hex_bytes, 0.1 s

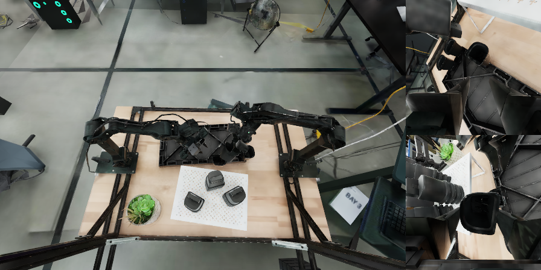R 133 709 265, -48 74 -47, 12 59 80, 62. L 3 797 305, 67 74 -10, -65 51 -56, 36. Camera 941, 0 90 43, 100 0 0

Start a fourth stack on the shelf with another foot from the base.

8957A47EE8FB8BC89B6BC88F7C274A94885293E8C1
